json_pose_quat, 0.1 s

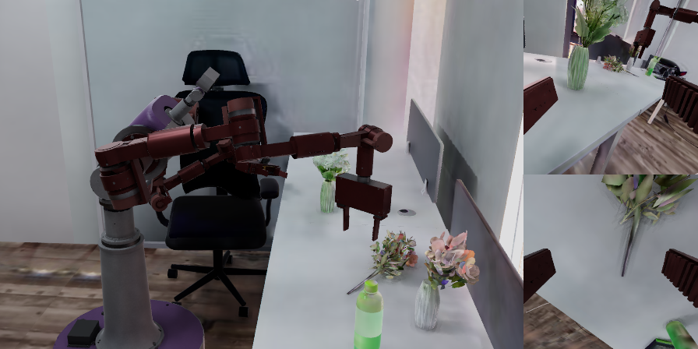R 809 -254 152, 0 0 -100, 79 -61 0, 92. L 528 341 106, 67 -74 4, -72 -63 29, 92. Base. Camera 633 -1843 902, -7 94 -34, 100 7 0
{"right": {"position": [0.809, -0.254, 0.152], "rotation": [0.000, -0.898, -0.440, 0.000], "gripper": 0.092}, "left": {"position": [0.528, 0.341, 0.106], "rotation": [0.385, 0.668, -0.189, 0.608], "gripper": 0.092}, "base": [0.000, 0.000, 0.000]}

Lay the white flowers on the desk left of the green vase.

{"right": {"rotation": [0.000, -0.898, -0.441, 0.001]}, "base": [0.010, 0.002, 0.000]}
